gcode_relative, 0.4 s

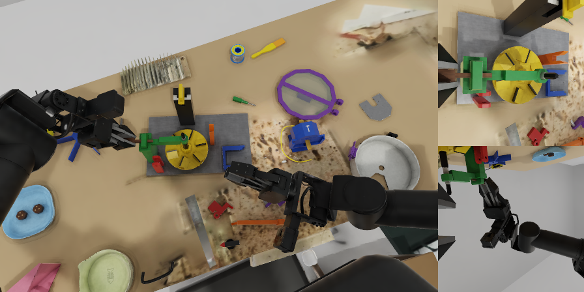R 323 -62 195, 63 75 20, -7 -21 98, 33. L 516 141 131, -18 -47 -87, -94 34 1, 15. Camera 167 39 822, 33 -14 -93, -38 -92 0

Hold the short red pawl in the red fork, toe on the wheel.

T1 G91 G1 X0.0 Y0.0 Z0.0 A0.0 B0.0 C0.0 S61.4
T2 G91 G1 X-0.8 Y-0.9 Z-0.1 A0.2 B0.0 C-0.1 S27.6
